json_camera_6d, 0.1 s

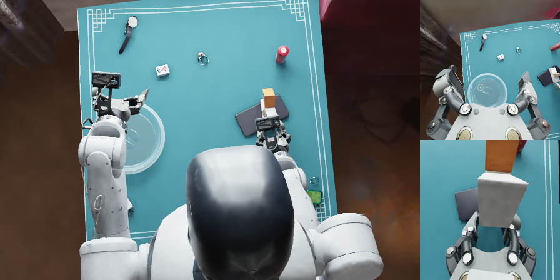R 184 -40 1667, -13 -67 73, 98 -21 -2, 51. L -235 -138 1444, 6 -69 72, 100 6 -3, 121. Camera 1677, 0 -15 -99
{"right": {"position": [0.184, -0.040, 1.667], "rotation": [-0.167, -0.716, -0.678, 0.978, -0.208, -0.021], "gripper": 0.051}, "left": {"position": [-0.235, -0.138, 1.444], "rotation": [0.028, -0.724, -0.690, 0.998, 0.065, -0.027], "gripper": 0.121}}

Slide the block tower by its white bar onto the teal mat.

{"right": {"position": [0.183, -0.046, 1.671], "rotation": [-0.170, -0.715, -0.678, 0.977, -0.212, -0.021], "gripper": 0.047}, "left": {"position": [-0.235, -0.138, 1.444], "rotation": [0.028, -0.724, -0.690, 0.998, 0.065, -0.027], "gripper": 0.121}}
